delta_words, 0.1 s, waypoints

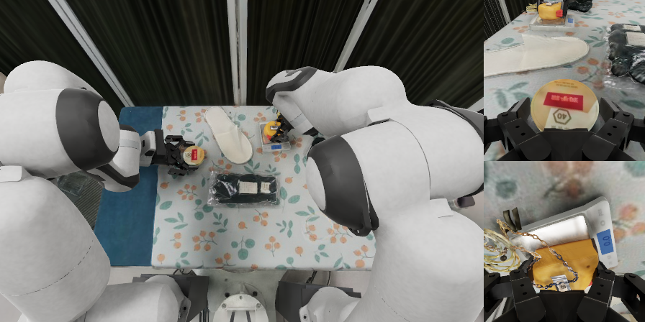R 124 823 486, -40 91 10, -24 0 -97, 62. L -166 839 389, 83 52 17, 20 1 -98, 85. Camera 859, 0 91 40, 100 0 0

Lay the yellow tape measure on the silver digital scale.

R left 2 down 2 away 3 tipaway 0 close 40 L right 0 tipaway 0 open 1
